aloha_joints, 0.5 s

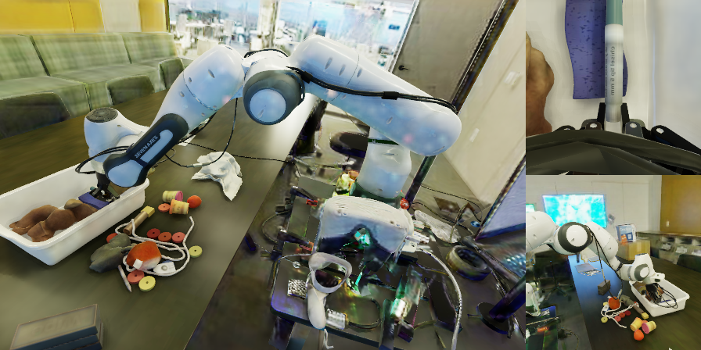R joints 19 70 -12 -66 -3 148 28, 783 113 41, 24 -16 -96, -17 -98 12, 18. Camera 181 650 622, 17 -84 -52, -95 -28 14
[0.329, 1.227, -0.213, -1.161, -0.052, 2.579, 0.485, 0.20]

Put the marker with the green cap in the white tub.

[0.328, 1.227, -0.213, -1.161, -0.052, 2.579, 0.484, 0.38]
